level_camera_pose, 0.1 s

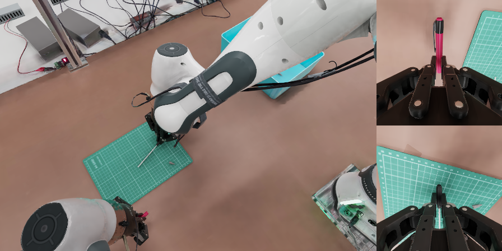R -90 733 337, -16 97 -20, 78 0 -62, 9. L -128 699 87, 20 97 17, -68 1 74, 9. Camera 764, 0 88 47, 100 0 0
R478683334484597480578500438009 L468675272520597517432501574009

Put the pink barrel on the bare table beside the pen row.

R478683334484597480578500438000 L470672260520597516438500578000
